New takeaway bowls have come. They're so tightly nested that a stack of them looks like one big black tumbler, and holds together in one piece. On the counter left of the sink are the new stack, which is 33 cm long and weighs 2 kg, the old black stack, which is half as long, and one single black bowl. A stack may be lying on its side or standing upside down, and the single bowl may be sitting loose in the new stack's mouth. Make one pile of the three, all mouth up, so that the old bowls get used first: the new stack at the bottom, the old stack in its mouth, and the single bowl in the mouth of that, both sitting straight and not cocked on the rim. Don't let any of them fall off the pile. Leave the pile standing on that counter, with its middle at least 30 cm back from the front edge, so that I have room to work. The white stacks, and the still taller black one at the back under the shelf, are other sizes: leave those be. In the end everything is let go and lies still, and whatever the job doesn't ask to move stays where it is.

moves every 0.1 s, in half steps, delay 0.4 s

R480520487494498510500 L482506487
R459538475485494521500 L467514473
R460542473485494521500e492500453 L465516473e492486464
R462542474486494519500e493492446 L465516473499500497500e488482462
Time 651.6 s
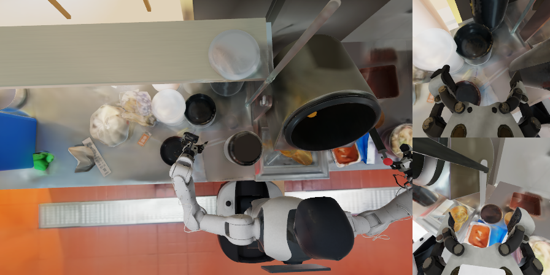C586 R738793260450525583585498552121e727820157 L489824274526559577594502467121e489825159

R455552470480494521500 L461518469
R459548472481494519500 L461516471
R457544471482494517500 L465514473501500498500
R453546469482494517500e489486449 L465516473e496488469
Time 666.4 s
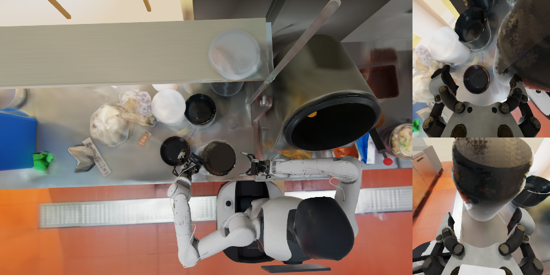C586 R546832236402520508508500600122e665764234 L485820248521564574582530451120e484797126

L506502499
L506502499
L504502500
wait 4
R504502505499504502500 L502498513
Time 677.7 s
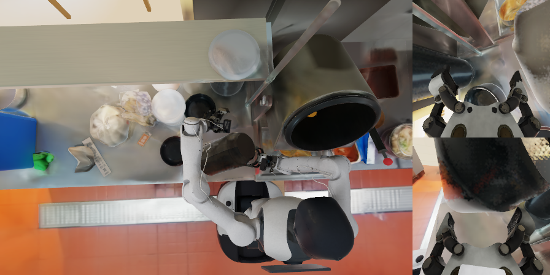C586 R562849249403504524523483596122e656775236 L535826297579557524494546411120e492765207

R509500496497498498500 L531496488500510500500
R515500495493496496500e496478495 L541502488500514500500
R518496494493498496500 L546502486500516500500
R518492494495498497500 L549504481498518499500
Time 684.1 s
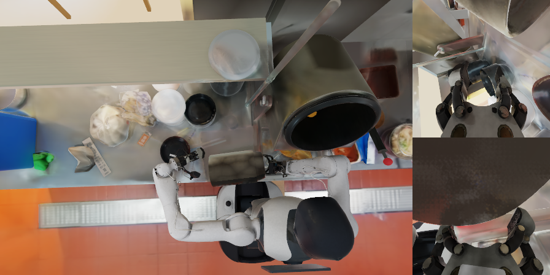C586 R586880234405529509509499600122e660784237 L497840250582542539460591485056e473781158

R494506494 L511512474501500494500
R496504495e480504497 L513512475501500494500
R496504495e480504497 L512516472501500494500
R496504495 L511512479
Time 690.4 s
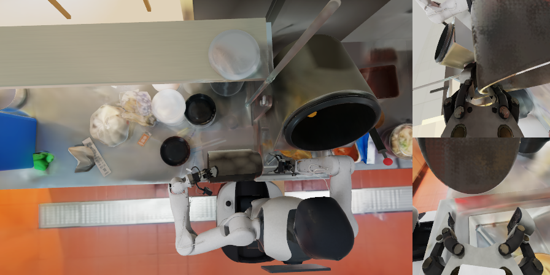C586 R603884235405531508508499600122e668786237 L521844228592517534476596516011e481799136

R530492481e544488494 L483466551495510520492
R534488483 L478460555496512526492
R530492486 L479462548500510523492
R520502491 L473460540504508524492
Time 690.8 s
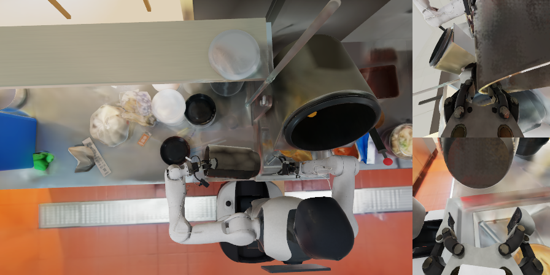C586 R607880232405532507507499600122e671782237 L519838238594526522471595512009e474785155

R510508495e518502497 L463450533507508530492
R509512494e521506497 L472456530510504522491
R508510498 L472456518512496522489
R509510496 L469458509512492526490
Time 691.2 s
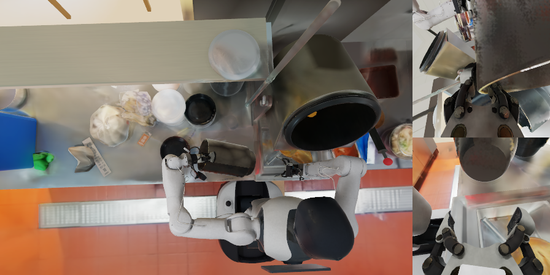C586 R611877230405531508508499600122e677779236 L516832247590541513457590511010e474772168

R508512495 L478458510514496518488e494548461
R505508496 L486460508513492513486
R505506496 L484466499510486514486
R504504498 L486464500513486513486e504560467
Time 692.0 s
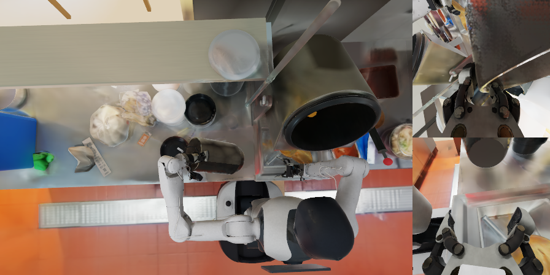C586 R612878229406533508508500600122e679779236 L504822248571567521430571511016e473786158

Re513502498 L492484497506490509490
L490484496506490509490
L492486497505490508490
L496488502504494505490
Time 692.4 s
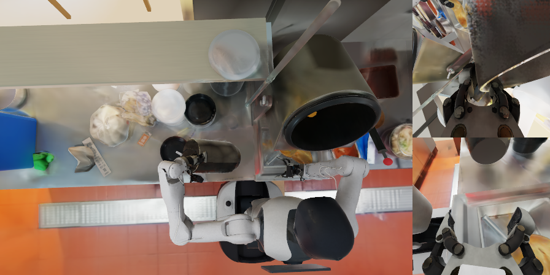C586 R613878229406533508508500600122e679779236 L502820247565571528425566507015e474790153

L501490503e499492494
L500492504e499490497
L500492504
L500490504
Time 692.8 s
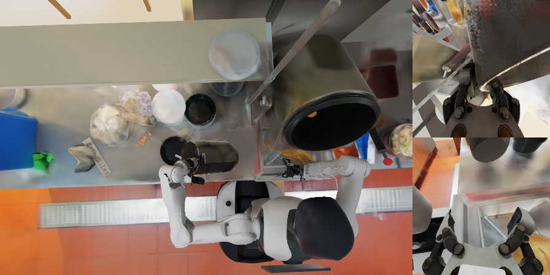C586 R613878229406533508509500600122e681779236 L500818246560574532422562502016e475793150

L500492504
L501494503
L501496503
L501496503
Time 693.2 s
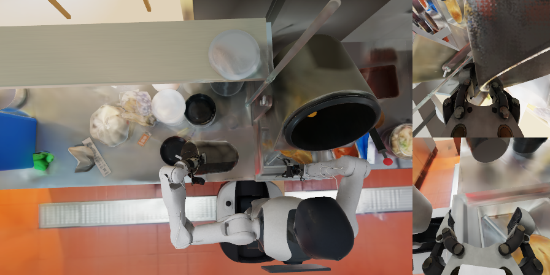C586 R613878229406533508508500600122e681779236 L500818246559574533422562502016e475792150

L501496503
hold
hold
hold
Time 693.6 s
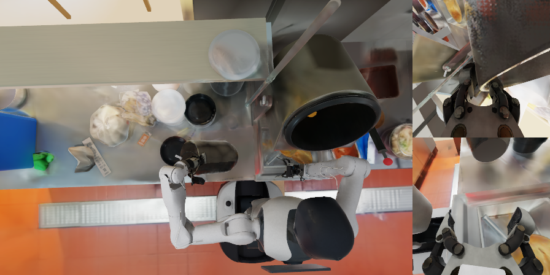C586 R613878229406533508508500600122e681779236 L500818246559574533421562502015e475792150

hold
L529494495498498496532
L559490492494494491532
L555498487493498493526
L555504487493502500508
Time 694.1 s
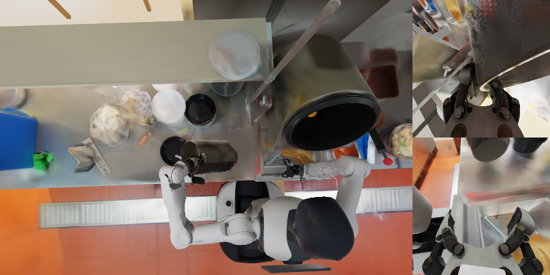C586 R613878229406533508508500600122e681779236 L500817246559574534421562503015e475792150

L566498489494500506500e498480496
L557500488495502504500e498478496
L557504488495504509500
L564506492495502511500
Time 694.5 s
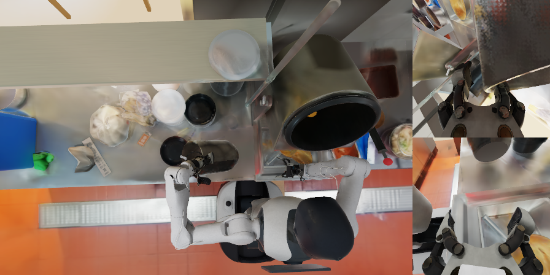C586 R613878229406533508508500600122e681779236 L508814247560572535423564499045e475792149

L556506490495504509500
L555508491495502509500
L565508493494500513500
L557510488495504511500
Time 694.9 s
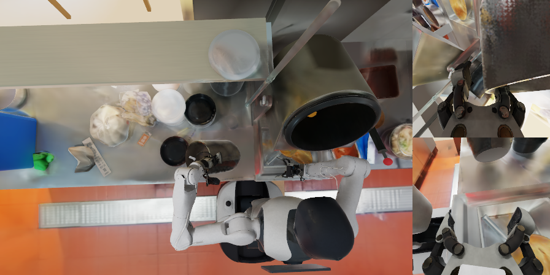C586 R613878229406533508508500600122e681779236 L520812247555575535420560498046e474788150

L556516490495504511500
L564518495494502513500
L554518489494504510500
L551522489495502511500
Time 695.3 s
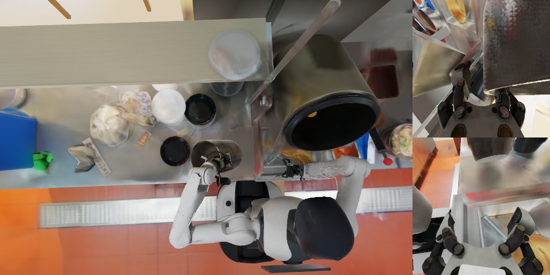C586 R613878229406533508508500600122e681779236 L531812247549580535415553497046e474784154

L561528493496500514500
L563532490495504516500
L557534488493502515500
L551536489492500514500
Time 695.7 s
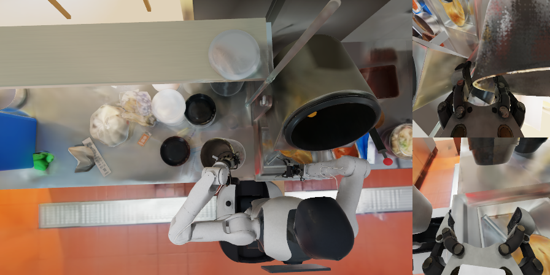C586 R613878229406533508508500600122e681779236 L542812247543583535412547498046e473777161

L550538488492502514500
L544538490493500512500
L535536489493500512500
L525534490494500510500
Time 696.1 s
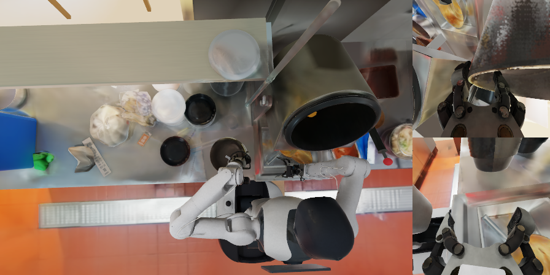C586 R613878229406533508508500600122e681779236 L554815248535587535408538498047e475767171

L509528489493498507500
L505526489494498506500e518468513
L506526490494498506500e520460513
L502526489493498507500
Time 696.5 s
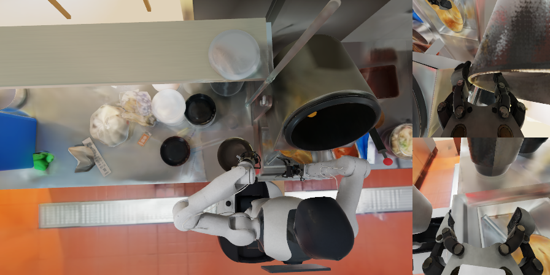C586 R613878229406533508508500600122e681779236 L564819248529589535405532499047e480758182

L501524491493498507500
L500524493493496507500
L500524493494496506500e521466511
L499524494494498506500e525460506
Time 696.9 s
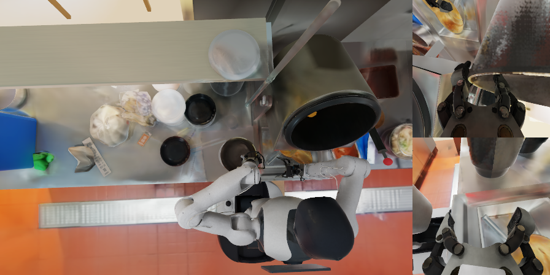C586 R613878229406533508508500600122e681779236 L568821248527590535404529499048e483753186

L494516494496498507500
L493512496
L494510494
L494510494
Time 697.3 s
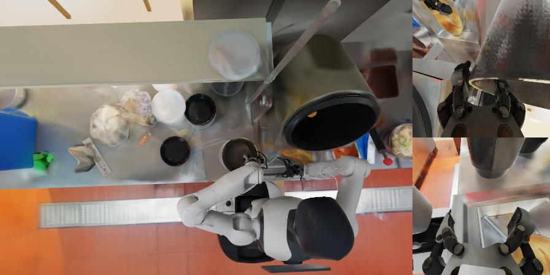C586 R613878229406533508508500600122e681779236 L570823247525591534404527499048e487749189

L493510493
L493510493
L494508494
L494508494
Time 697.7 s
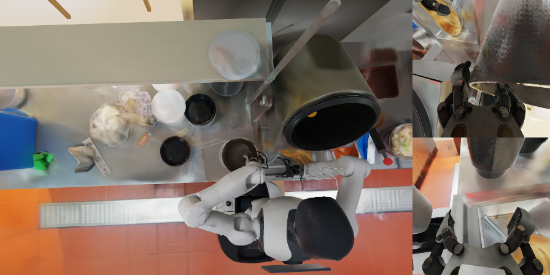C586 R613878229406533508508500600122e681779236 L570824247523591534403525499047e489745190

L495508497
L495508492493508512508
L497508489490516524508
L500504488488518530505e576422521
L501498494491518530500e590414514
L498496496490514531500
L499498494489512533500
L499498494489512533500e605442509
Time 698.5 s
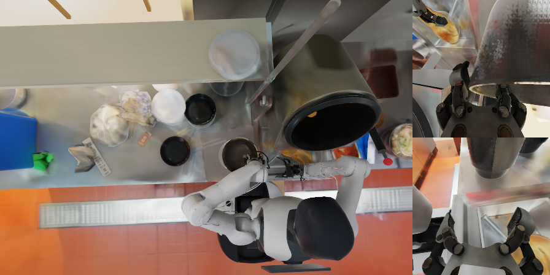C586 R613878229406533508508500600122e681779236 L570825245516595527401515505054e495740192

L497500493489514533500e610444500
L489500495491510534500
L491500495491510534500
L497500498495506520500e568482497
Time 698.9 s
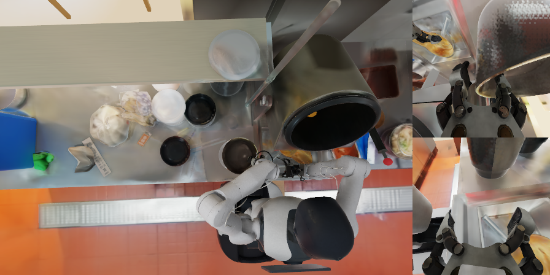C586 R613878229406533508508500600122e681779236 L570825243496598517401494515054e513727196

L501500503499502506500e533488492
L496498502
hold
hold
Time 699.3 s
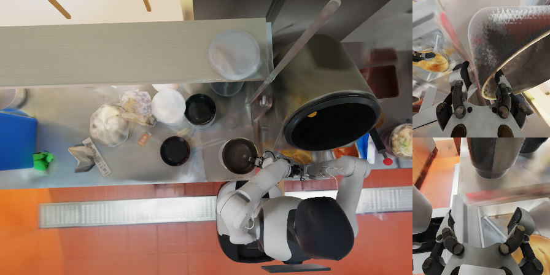C586 R613878229406533508508500600122e681779236 L569826241476597510406474524054e531720197

hold
L500500500500500500460
L500500500500500500460
L500500500500500500460
L500500500500500500477
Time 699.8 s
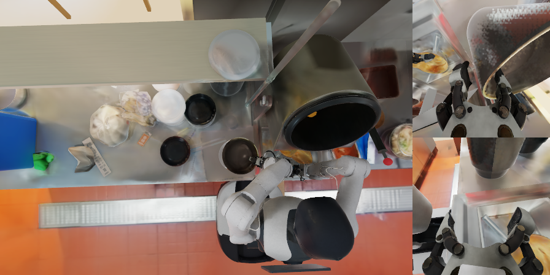C586 R613878229406533508508500600122e681779236 L569825241474596510407473524054e534718196

L500500500500500500479
L498500499500500500481
L498500499500500500481
L498500499500500500481
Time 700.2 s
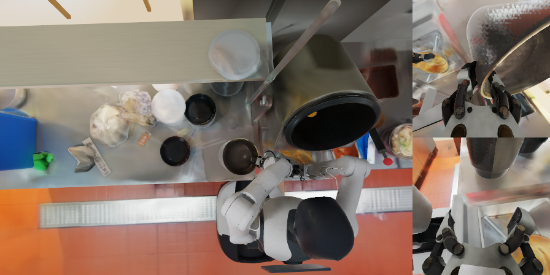C586 R613878229406533508508500600122e681779236 L569825241475596511407473524021e534718196

L500500500
L500500500
L500496500
L500490500
L499478502
L500468507e517480468
L499470539506508499490e521486478
L497474569509514501490
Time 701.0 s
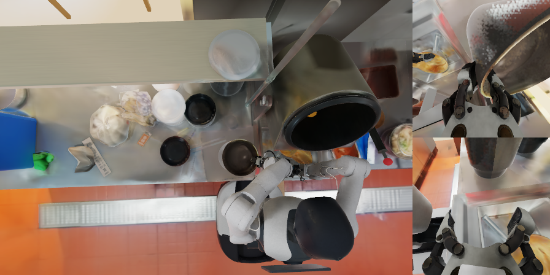C586 R613878229406533508508500600122e681779236 L569825241475596510407473524020e535718195

L493482580509516501490
L494488578506518501490
L490490576504518500490
L487490574504518500490
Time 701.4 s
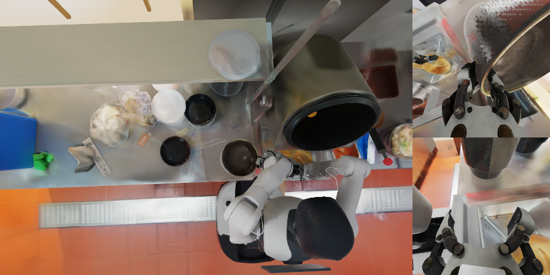C586 R613878229406533508508500600122e681779236 L569822242475597509408474529021e537716193

L484492575506520499490
L483492574506520499490
L488490549506510499490
L487492544504508500490
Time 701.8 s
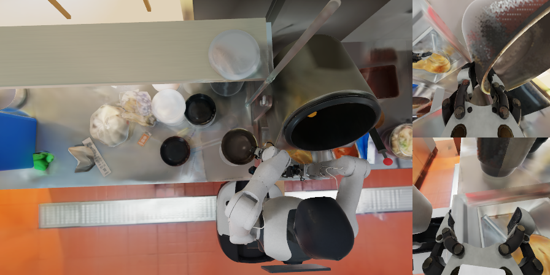C586 R613878229406533508508500600122e681779236 L567822255477596513413473542021e538718197

L488492546504512500482
L485492552504512500483
L487492537504506500483
L491498530506502499490
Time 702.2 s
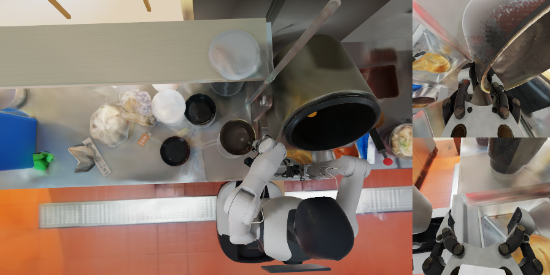C586 R613878229406533508508500600122e681779236 L565822265479596516419474552019e537721200

L493502526506504499490
L492506528504504500490
L491506523502504501490
L492512516
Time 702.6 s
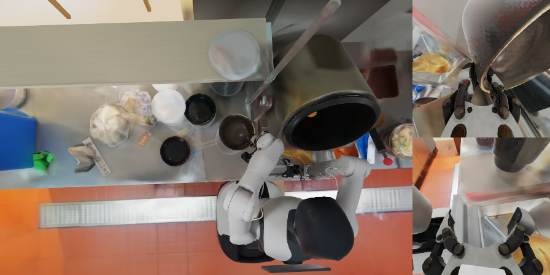C586 R613878229406533508508500600122e681779236 L563822270480596518422473557018e536722202

L500500500500500500484
L500500500500500500484
L500488512503502499486
L501486510503500499486
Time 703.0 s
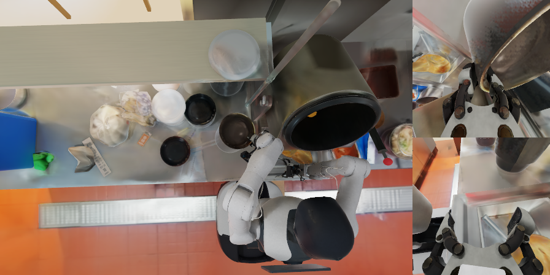C586 R613878229406533508508500600122e681779236 L563822272481597518424474559017e536723203

L499488509503500499486
L501488510
L501488510
L500488512
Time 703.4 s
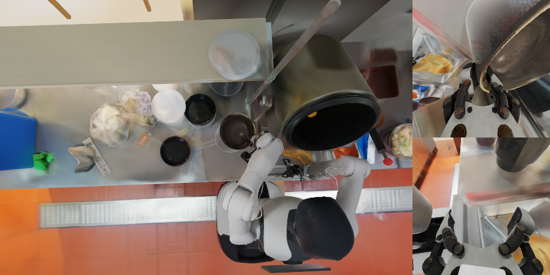C586 R613878229406533508508500600122e681779236 L563822270481597517424475560015e536723203

L500488512
L501488510
L501490510
L500492507
L501496506
hold
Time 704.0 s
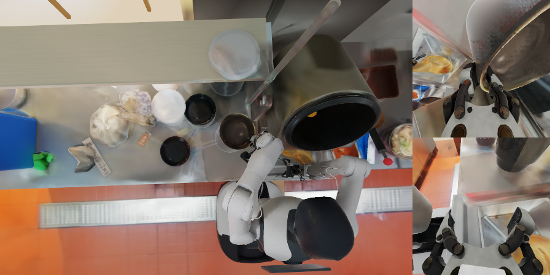C586 R613878229406533508508500600122e681779236 L563822270481597516424475560015e535723203

hold
hold
hold
L500490500
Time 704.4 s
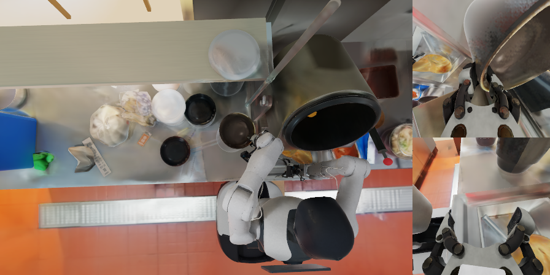C586 R613878229406533508508500600122e681779236 L563821271482597518424475560016e535722202

L500480500
L502476513507500497490
L500500500500500500490
L500500500500500500490
L500510488
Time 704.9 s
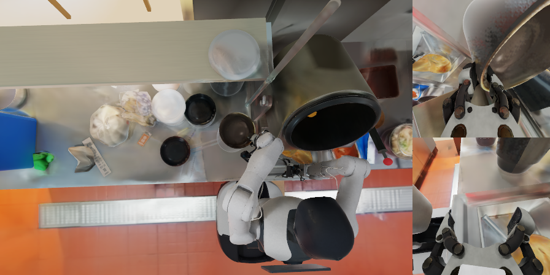C586 R613878229406533508508500600122e681779236 L563820272481597518424474560017e535722202

L497510489
L497510489
L498508492
L497508493
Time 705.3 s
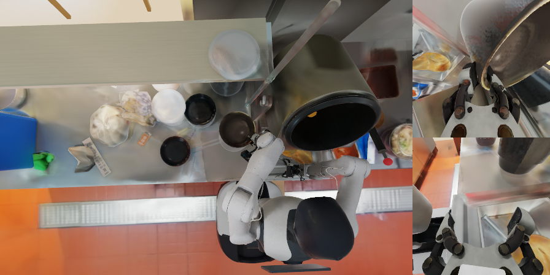C586 R613878229406533508508500600122e681779236 L564818273482596520424473559017e535722201

L497508493
L498512487496486500539
L502514482494470499539
L505524470497490501532
L505532458501514503512
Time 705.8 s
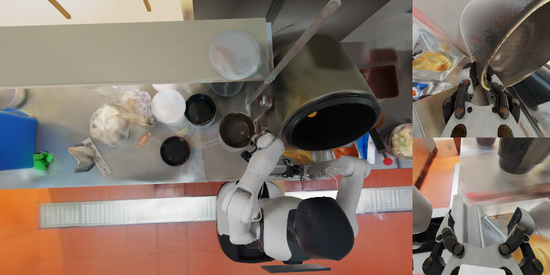C586 R613878229406533508508500600122e681779236 L564818272482596520424473559017e535721201

L497536448499524506500
L496532453497526505500
L496526460496522502500
L492520467494522501500
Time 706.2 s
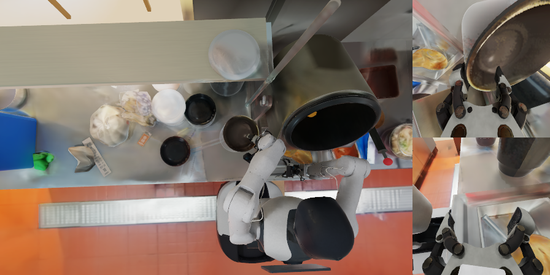C586 R613878229406533508508500600122e681779236 L564820270480596520419473552055e536721201

L488516474492522502500
L486514477493518500500
L490514482496512500500
L490514482494512501500
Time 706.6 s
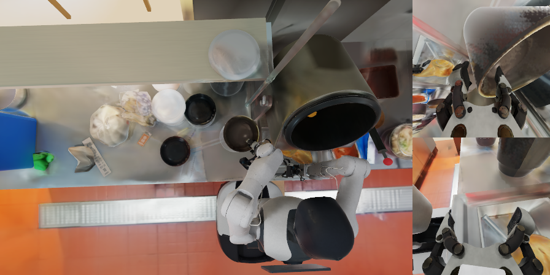C586 R613878229406533508508500600122e681779236 L564824263481595524431470565055e534719197

L488514481492514502500
L487512480493516500500
L488512481493516500500
L492512483493508500500
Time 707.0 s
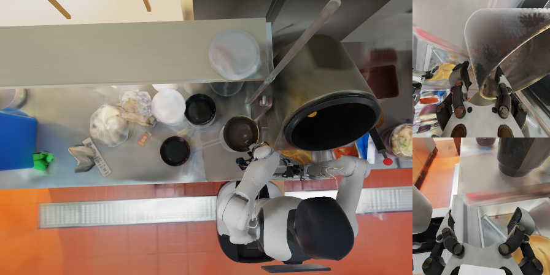C586 R613878229406533508508500600122e681779236 L562825261483595525440470574055e530719195

L497512486
L498512487
L498512487
L498512487
